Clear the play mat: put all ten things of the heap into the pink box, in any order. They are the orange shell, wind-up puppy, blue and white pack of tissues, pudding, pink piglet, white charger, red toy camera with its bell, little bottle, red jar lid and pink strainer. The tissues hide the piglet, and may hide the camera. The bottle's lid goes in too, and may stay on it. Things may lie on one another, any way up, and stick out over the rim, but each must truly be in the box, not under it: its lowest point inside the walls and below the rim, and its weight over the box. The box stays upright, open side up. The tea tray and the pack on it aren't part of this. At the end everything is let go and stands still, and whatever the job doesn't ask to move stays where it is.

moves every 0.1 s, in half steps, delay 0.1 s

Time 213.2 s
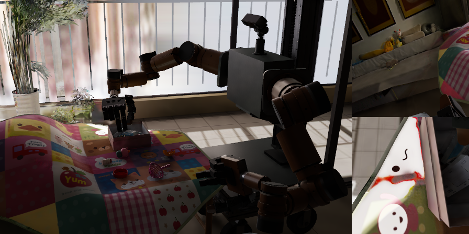C520 R432694740533594496547488588045e462647844 L525688553414540467454469583151e614683545

hold
hold
R500450500
R500402500
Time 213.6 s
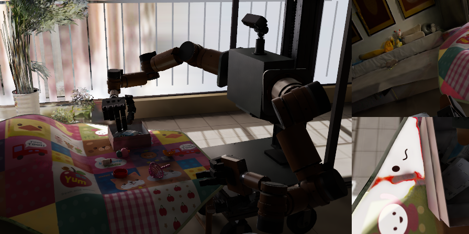C520 R432687739534594495547487588045e461644846 L525688553414540467454469583151e614683545

R497432501501500503540
R497474501501500503540
R499494502500500500527
R500498500500500500514
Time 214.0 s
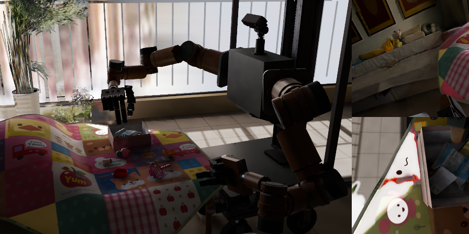C520 R432680740533594496547488587097e460639849 L525688553414540467454469583151e614683545

R500500500500500500505
hold
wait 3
R500500494499502502500e500502500
R497500480494504504500e501508496
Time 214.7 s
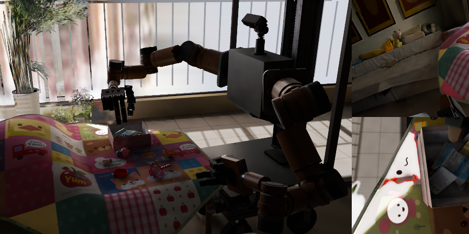C520 R432680739533594495547488587100e460640848 L525688553414540467454469583151e614683545

R493502461489506507500e503518486
R491502442487508508500e503528480
R489502426485512512500e505534474
R486500414482518515500e510540472
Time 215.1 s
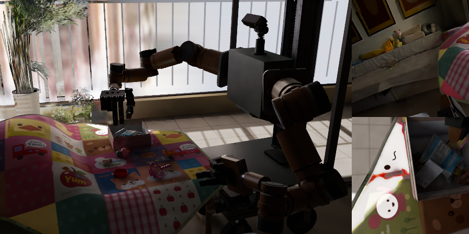C520 R428680725522596482556503583100e461646844 L525688553414540467454469583151e614683545

R486496408480520514500e514546467
R483494405480524514500e517550459
R481494406483528513500e520552456
R485496412485530512500e525554454
